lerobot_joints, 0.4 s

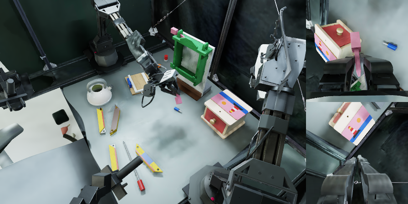R joints -55 -38 11 1 88 81, 186 -326 359, 37 26 -89, 62 64 45, 0. L joints 2 19 2 39 39 38, 103 -84 153, 41 -55 -73, -32 66 -68, 7. Camera -311 -529 794, 35 55 -76, 84 -55 -1
{"right_j1.pos": -55.5, "right_j2.pos": -37.6, "right_j3.pos": 11.2, "right_j4.pos": 0.5, "right_j5.pos": 88.4, "right_j6.pos": 81.0, "right_grip.pos": 0, "left_j1.pos": 1.9, "left_j2.pos": 18.9, "left_j3.pos": 1.6, "left_j4.pos": 39.2, "left_j5.pos": 38.8, "left_j6.pos": 37.9, "left_grip.pos": 11}

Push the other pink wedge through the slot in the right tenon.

{"right_j1.pos": -55.5, "right_j2.pos": -37.6, "right_j3.pos": 11.2, "right_j4.pos": 0.5, "right_j5.pos": 88.4, "right_j6.pos": 81.0, "right_grip.pos": 1, "left_j1.pos": 0.2, "left_j2.pos": 14.0, "left_j3.pos": 6.8, "left_j4.pos": 36.7, "left_j5.pos": 36.3, "left_j6.pos": 19.9, "left_grip.pos": 0}
